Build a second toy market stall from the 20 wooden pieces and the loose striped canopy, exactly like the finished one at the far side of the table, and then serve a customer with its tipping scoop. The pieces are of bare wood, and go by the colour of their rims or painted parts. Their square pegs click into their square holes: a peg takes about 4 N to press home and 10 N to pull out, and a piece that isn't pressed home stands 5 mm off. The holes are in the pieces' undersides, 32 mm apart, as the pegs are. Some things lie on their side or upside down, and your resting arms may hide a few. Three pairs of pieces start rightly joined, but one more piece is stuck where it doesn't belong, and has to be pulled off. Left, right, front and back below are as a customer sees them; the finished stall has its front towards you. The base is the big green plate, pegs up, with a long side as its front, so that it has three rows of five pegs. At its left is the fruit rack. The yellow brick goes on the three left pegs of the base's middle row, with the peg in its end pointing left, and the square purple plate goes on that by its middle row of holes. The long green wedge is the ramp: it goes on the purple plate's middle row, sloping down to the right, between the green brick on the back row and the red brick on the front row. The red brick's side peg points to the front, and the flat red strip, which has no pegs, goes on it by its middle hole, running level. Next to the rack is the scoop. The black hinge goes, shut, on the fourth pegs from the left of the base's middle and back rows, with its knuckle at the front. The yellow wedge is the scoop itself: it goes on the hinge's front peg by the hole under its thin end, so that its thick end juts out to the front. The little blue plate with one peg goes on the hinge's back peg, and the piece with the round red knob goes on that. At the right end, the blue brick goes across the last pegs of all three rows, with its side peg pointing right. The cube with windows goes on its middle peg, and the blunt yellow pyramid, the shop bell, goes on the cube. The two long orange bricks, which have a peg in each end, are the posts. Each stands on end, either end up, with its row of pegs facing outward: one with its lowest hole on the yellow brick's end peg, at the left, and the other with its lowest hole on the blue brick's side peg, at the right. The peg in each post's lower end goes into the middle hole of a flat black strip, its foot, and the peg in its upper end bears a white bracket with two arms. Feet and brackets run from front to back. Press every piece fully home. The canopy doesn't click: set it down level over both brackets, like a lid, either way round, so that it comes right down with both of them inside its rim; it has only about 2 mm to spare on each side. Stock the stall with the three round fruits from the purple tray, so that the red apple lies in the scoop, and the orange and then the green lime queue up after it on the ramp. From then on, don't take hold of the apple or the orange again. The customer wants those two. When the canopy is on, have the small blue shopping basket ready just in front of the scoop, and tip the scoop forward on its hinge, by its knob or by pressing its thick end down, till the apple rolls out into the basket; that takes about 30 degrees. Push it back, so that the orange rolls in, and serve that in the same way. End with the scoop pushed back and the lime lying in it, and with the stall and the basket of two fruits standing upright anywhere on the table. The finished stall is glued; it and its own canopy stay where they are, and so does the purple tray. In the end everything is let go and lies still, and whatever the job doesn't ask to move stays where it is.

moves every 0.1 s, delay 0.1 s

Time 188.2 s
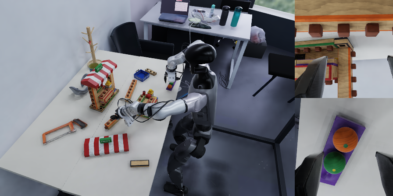C544 R538731525500600501400500503049e578662533 L450725446442570541442500419057e512671407

hold
hold
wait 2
R500509499
R500517498
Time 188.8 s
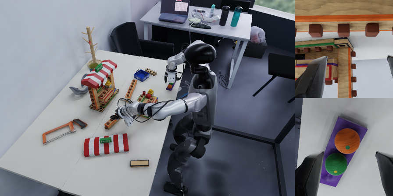C544 R538731525500600501400500503049e577662533 L450725446442570541442500419057e512671407

R499520499
R499518502
R499512503
R499508503
